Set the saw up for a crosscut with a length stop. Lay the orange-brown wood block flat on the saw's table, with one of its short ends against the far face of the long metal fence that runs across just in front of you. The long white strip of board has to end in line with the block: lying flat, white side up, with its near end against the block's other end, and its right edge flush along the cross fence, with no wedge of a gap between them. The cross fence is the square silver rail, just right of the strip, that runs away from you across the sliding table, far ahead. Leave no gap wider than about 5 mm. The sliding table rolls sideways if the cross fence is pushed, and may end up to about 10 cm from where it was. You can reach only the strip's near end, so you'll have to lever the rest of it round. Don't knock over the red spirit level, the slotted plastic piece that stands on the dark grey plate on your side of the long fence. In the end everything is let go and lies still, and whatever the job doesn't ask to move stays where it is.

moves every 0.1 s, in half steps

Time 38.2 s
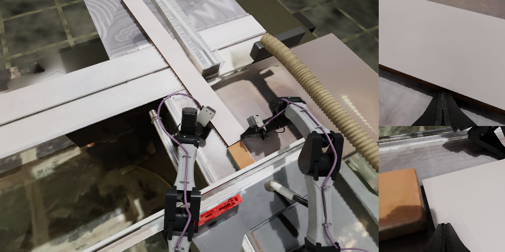C563 R560707344416550478475502597000 L528711364550558565580498440000

R513550473480500498500 L561506488501512492500
R513550473480500498500 L561506488500512494500
R513550473480500498500 L561506488500512494500
R513550473478500497500 L561506488500512494500
R513550473478500497500 L561506488500512494500
R513550473480500496500 L561506488501512492500
R512548475481498494500 L561506488501512492500
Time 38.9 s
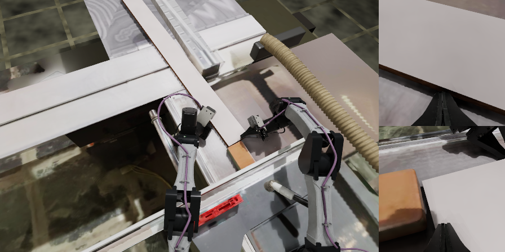C563 R560707344415548478477503597000 L528711364550558565580498440000

R512548475481498494500 L561506488500512494500
R511548474483498493500 L561506488500512494500
R511548474483496493500 L561506488500512494500
R511548474483498493500 L561506488500512494500
R511548474483496493500 L561506488500512494500
R511548474483496493500 L561506488500512494500
R511548474483496493500 L561506488500512494500
R511548474483496493500 L561506488500512494500
R509520484490502492500 L546512488497508495500
R507492492494506492500 L534518486494502498500
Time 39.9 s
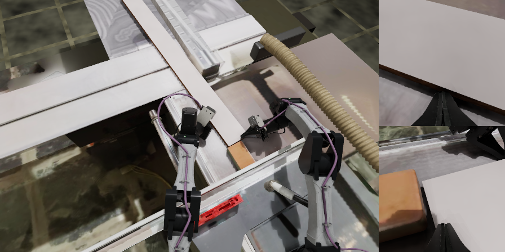C563 R561707344414547479477503597000 L528711364550558565580498440000

R505476497498508493500 L526522485492498499500
R520482515499508489500 L509532484489492503500
R531488533501508492500 L492540480485486508500
R545496544500506494500 L489544482482488509500
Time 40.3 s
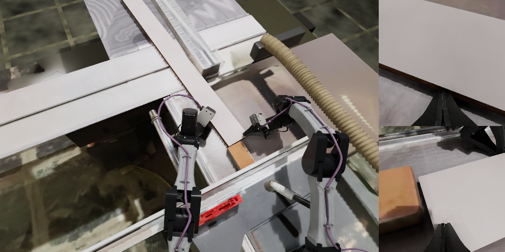C563 R564704348417553484480498598000 L527711364549557566581498441000

R548512541493506496500 L488548484480490508500
R535532509482504496500 L488550484479492506500
R515552480475500498500 L486554485479492506500
R502550469477498499500 L483558488480492504500
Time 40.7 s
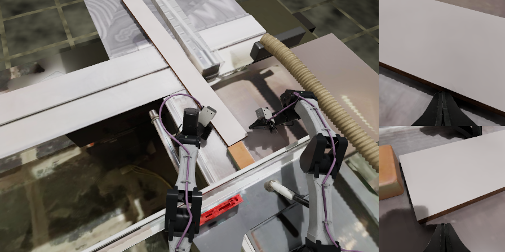C563 R570706354418555487483498599000 L527711364547559566582499443000

R495542475483498501500 L481558488480492504500
R495544477485498501500 L482560486480494504500
R496546480485498499500 L483562486482494503500
R495548482487498500500 L484562484482494503500
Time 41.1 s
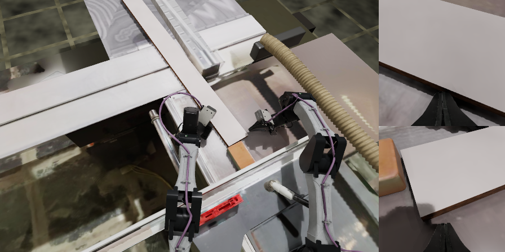C563 R571709353419556486483500599000 L527711364547560565582498443000

R495548484489498501500 L484562484482494503500
R500500500500500500500 L500500500500500500500
R500500500
R499496497 L498504499
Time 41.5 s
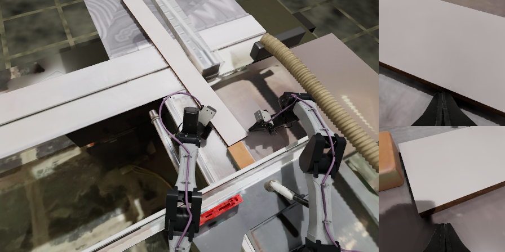C563 R571710353419557486483499598000 L527711364547560565582498443000

R497494497 L496504499
R496492494 L496504499
R496490492 L496504499
R495490490 L496504499
R494488492 L496504499
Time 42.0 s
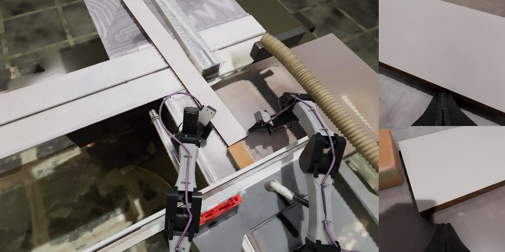C563 R571711353419557486482500598000 L527711364547560565582498443000

R496484494 L496504499
R496478499 L496504499
R496478499 L496504499
R482472509500506506500 L499508497
R469466517499514510500 L499514496496496501500
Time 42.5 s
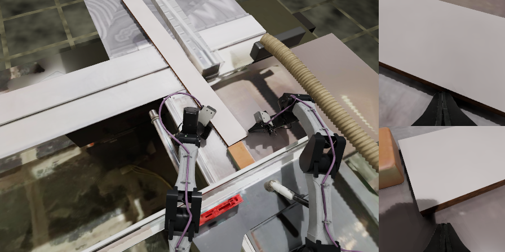C563 R571711353419557486484500599000 L527711364547560565582498442000

R468476513497512510500 L501518492496496501500
R470486507498508508500 L501524490493494502500
R476498503498504506500 L502528488491494503500
R481506494496504505500 L503534484489494503500
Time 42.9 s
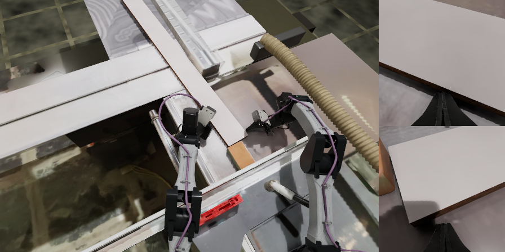C563 R569711354418557489487500599000 L527711364547558566582498443000

R471504474488500505500 L527528481490500499500
R456502454479496508500 L547524477490506497500
R446500440470494507500 L565522475491510495500
R443498435468494508500 L578520473492514493500
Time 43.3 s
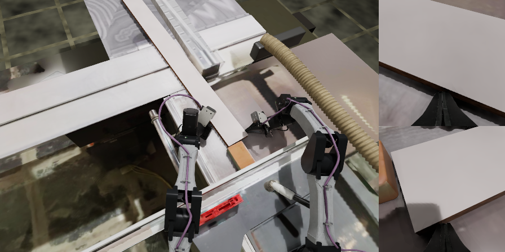C563 R567711353417555489488501599000 L527711364547558567582498443000

R441498430463494509500 L585518473492516493500
R439496423461490509500 L582518468494516494500
R435496416459488510500 L581516465494516494500
R433496409459486510500 L578516460494516494500
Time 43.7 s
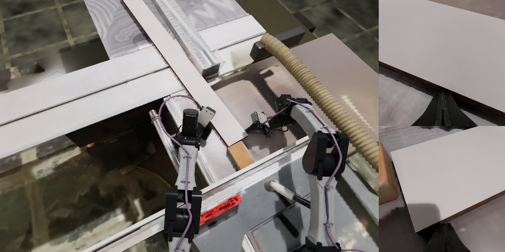C563 R567711352417555490488501599000 L527711364547557568582499443000

R430494406457486509500 L577514458492518493500
R430494410460486508500 L580514461490518492500
R432494411460484508500 L583514459490520492500
R430494410460484508500 L583514459490520491500
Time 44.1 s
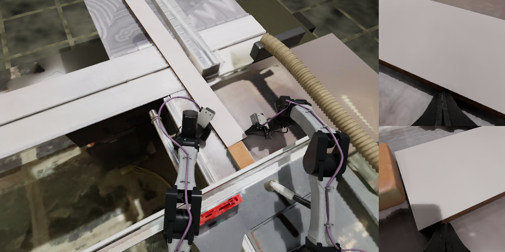C563 R566711350417554488488502599000 L526711363546557568583500444000

R431494408460484508500 L581514457490520491500
R430492406460482508500 L582512455490520491500
R430492406460482508500 L584512456490520491500
R432492406460484508500 L586512456490522491500
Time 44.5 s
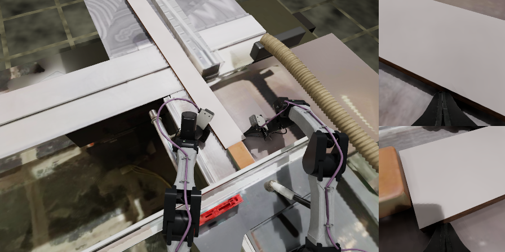C563 R565711348417554486486504599000 L525711362546557569583500445000

R434492411460484508500 L589512459490522491500
R437492416462486507500 L590512462490522491500
R438492419462486507500 L591512464490522491500
R437492421462486507500 L592512463490522491500
R437492421462486507500 L591510464490522491500
R437492421462486507500 L592512463490522491500
R437492421462486507500 L591512464490522491500
R437492421462486507500 L591512464490522491500
R456496442473488504500 L562510472491516495500
R472500462485490501500 L533506481490510497500
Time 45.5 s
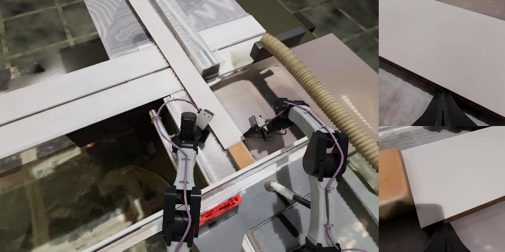C563 R564711347417554485485504599000 L525711361545557569584500445000

R472500462485490501500 L533506481490510497500
R489504482494492498500 L508504488492504499500
R508506502506496496500 L478500495492498504500
R510506503506496496500 L478500497491498503500
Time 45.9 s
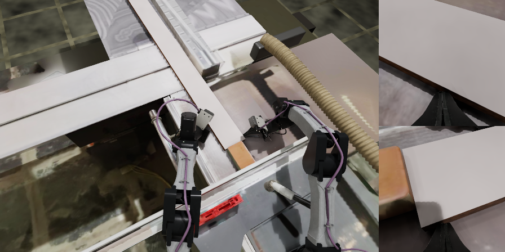C563 R564711347418555485484502599000 L525711361545557569583500445000

R508506502 L465512512489498503500
R504508501 L457524528489498503500
R504508501 L460546519484498503500
R504508501 L471572493473498504500
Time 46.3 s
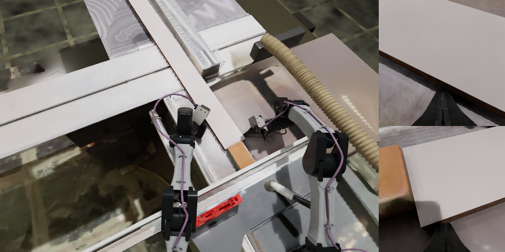C563 R564711347418555485483501599000 L521711366544558568584499446000

R497506495499496497500 L502568475474502502500
R490504491496496499500 L521568473474504502500
R480502479489494503500 L535556476481508500500
R473500468484490505500 L546546481488510498500
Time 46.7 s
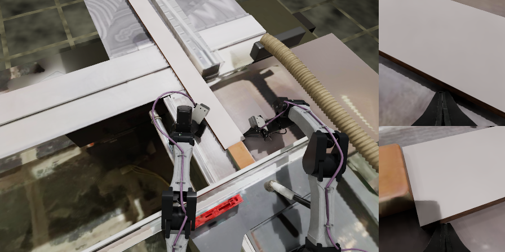C563 R565711347418555485483501598000 L521711367545559567584498446000

R464496457479488506500 L559536481493514496500
R458496448474486508500 L568526484496516494500
R458500448472488510500 L566526484496516494500
R452498440467488510500 L578518485501520492500
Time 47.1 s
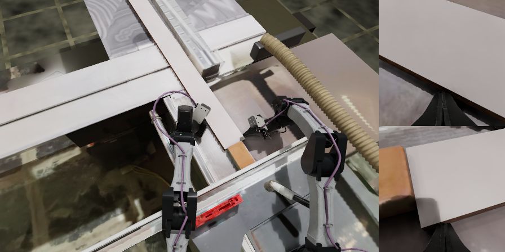C563 R564710347419556483479500598000 L522711367545560567584498445000

R446496434463488511500 L590512487503522490500
R441494430460488512500 L597506487506524489500
R441494430460488512500 L597506487506524489500
R436494425458488512500 L597504487506524489500
